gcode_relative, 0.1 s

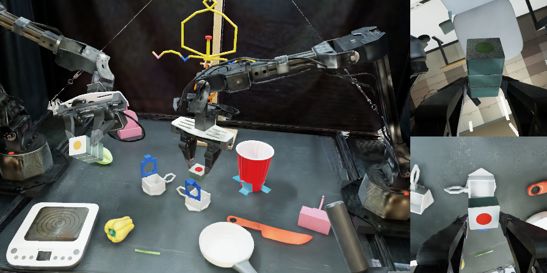R -29 -4 109, 2 0 -100, -42 -91 -1, 36. L -160 218 229, -87 -14 -47, -2 -95 31, 36. Camera -808 -98 618, 88 9 -47, 12 -99 4

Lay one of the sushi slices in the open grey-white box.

T1 G91 G1 X-0.3 Y0.4 Z-2.6 A0.3 B0.0 C0.0 S0.0
T2 G91 G1 X0.0 Y0.0 Z0.0 A0.0 B0.0 C0.0 S0.0
